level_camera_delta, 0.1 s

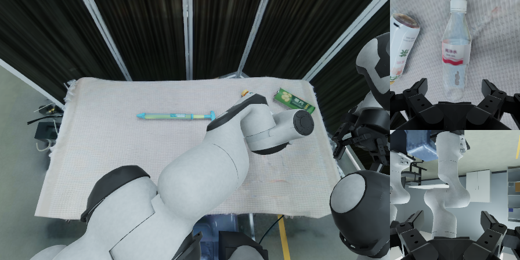R 432 476 84, -48 28 -83, 87 0 -50, 85. L 258 731 283, -8 95 30, -38 25 -89, 85. Camera 848, 0 93 37, 100 0 0

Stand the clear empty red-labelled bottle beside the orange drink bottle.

R533498482500498499499 L525508497508508504500
